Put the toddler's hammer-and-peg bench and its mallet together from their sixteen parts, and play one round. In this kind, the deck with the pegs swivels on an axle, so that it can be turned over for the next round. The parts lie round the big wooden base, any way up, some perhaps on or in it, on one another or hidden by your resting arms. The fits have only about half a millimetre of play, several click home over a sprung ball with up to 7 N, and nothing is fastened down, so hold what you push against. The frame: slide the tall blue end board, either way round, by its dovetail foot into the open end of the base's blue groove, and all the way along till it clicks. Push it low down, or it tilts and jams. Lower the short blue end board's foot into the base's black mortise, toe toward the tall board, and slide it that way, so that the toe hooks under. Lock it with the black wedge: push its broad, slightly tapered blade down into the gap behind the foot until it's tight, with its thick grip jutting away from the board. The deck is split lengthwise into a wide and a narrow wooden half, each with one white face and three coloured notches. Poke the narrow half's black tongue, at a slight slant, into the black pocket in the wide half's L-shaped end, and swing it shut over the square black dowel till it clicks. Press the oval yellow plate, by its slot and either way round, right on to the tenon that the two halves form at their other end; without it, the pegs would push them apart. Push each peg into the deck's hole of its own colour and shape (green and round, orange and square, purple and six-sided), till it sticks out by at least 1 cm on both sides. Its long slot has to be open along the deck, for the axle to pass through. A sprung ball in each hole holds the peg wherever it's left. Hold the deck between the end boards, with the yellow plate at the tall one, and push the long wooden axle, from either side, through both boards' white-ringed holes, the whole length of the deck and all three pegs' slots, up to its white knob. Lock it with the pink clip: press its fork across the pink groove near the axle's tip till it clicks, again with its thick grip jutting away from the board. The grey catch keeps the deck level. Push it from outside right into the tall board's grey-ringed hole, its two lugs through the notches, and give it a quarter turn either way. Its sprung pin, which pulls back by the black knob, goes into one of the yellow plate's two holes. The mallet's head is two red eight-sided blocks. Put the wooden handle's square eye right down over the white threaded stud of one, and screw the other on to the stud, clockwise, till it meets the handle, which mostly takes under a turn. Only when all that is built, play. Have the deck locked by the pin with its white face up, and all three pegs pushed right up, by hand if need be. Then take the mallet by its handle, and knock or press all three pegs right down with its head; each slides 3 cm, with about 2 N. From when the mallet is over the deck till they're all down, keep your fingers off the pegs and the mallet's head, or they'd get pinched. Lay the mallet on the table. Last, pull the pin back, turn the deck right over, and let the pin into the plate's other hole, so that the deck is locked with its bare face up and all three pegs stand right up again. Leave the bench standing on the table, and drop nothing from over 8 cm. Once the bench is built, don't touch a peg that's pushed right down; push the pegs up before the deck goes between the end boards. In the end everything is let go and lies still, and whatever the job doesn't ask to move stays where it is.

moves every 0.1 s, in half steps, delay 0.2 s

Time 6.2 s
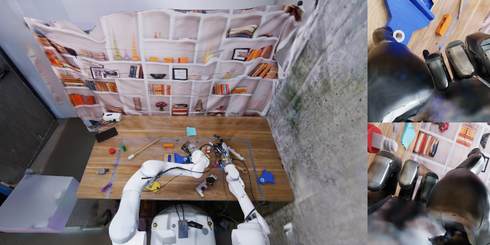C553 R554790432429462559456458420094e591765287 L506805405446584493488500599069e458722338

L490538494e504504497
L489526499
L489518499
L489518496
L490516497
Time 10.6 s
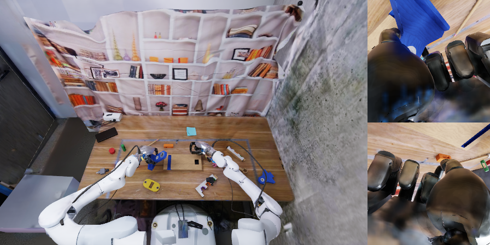C553 R512799414418557499502501400000e604749304 L457780388528596497496504600046e377708283

R445540479504478468500 L481520453505500434490e501564395
R445546479504478468500 L485530448505500429490e508594395
R449554481503480470500 L485538448505496429490e518616398
R464536487502486480500 L474538460501492448490e521602413
R477538492500492488500 L482556467498492462490
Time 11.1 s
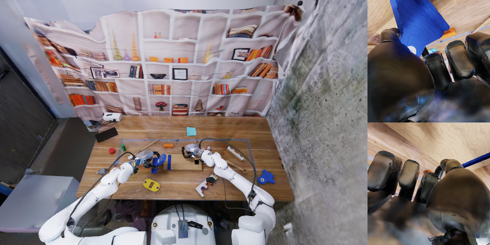C553 R500810409438578488521502402000e597748312 L461783381559580498503501600046e379720272

R488548498500494491500 L514550478502498464490
R490536494498496495500 L538554482501500466490
R496514495 L541556488500500475490
L541544493503500479490
L523524499501500487490
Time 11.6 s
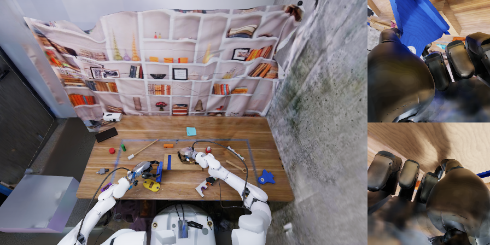C553 R496817408444582485525500403000e592748315 L464798374579561498501502600046e386741263

L518520501500498491490
L519518504502498492490
L523520499502500492490
L518516501501500494490
L513510505
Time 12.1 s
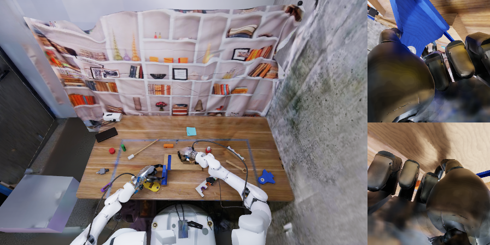C553 R496817408444582485525500403000e592748316 L470805372584554498501501600046e392750264

L511508504502500497490
L511504504
L509504505503498495490
L509504505
L508506502
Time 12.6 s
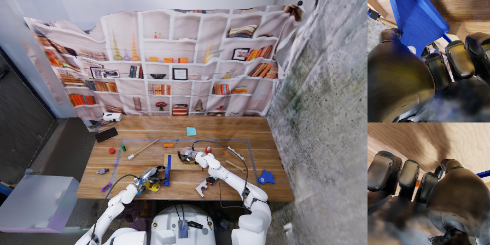C553 R496817408444582485525500403000e592748316 L473808372586551498501501600046e395753264

L504500505
L502496505
L499494506
L500494504
L500494504
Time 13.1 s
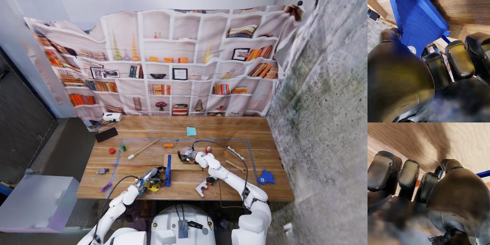C553 R496817408444582485525500403000e592748316 L474809372586551499501501600046e396755265

L500494504
L500496504
L500496504
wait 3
R497504501
R497512501503498499500
R497514501
R501512498
